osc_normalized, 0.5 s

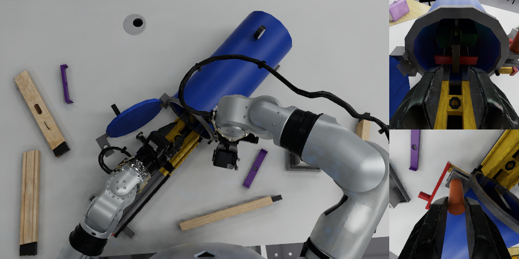R 272 -57 147, 5 1 -100, 23 97 2, 17. L 291 39 114, 70 -64 -33, -67 -74 0, 25. Camera 123 12 839, 23 -1 -97, -4 -100 0

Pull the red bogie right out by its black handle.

[-0.001, 0.000, 0.112, -0.002, -0.002, 0.005, 0.76, 0.101, -0.099, -0.044, 0.001, 0.001, 0.000, 0.36]
